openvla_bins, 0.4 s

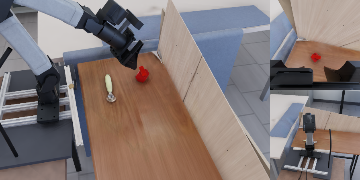R -21 -103 980, 63 32 71, 44 61 -66, 72. Camera 705, 0 -72 -70

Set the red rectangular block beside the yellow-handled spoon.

135 124 128 131 143 142 249
